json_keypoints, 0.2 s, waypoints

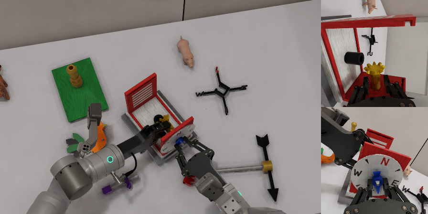R 489 -62 92, 88 47 -2, 44 -81 39, 20. L 529 -21 101, 44 -82 -36, 17 -32 93, 31. Camera 183 39 1065, 39 -6 -92, -15 -99 0
{"right": {"points": [382.7, -118.4, 95.4, 479.6, -45.7, 84.5, 497.4, -78.3, 100.4]}, "left": {"points": [476.3, 77.8, 144.7, 533.5, -28.8, 124.6, 525.0, -12.4, 77.4]}}

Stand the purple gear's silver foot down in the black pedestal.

{"right": {"points": [382.6, -118.5, 95.4, 483.2, -52.4, 87.7, 493.7, -71.5, 97.1]}, "left": {"points": [458.3, 108.2, 155.7, 514.7, 1.2, 135.5, 507.3, 18.2, 88.3]}}
